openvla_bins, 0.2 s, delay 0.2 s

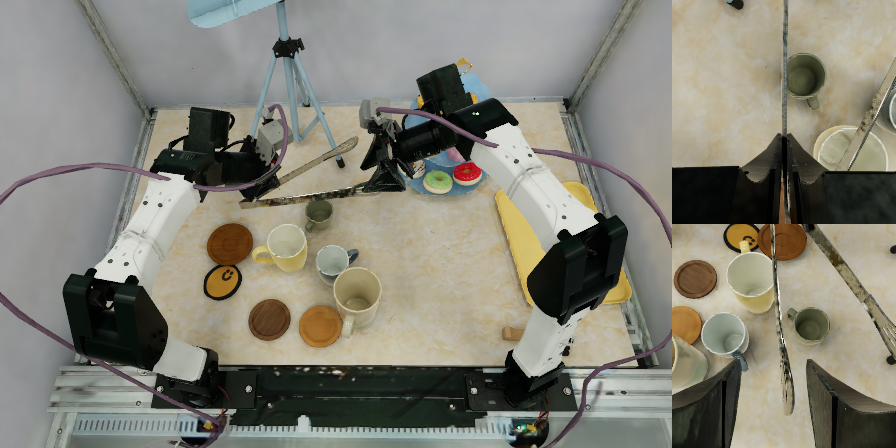R 55 -89 839, -88 27 40, -3 -86 51, 46. L -120 -82 912, 66 -7 75, 55 72 -42, 4. Camera 950, -4 -49 -87

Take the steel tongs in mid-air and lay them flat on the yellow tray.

128 128 128 128 128 128 129 134 131 128 129 137 145 0
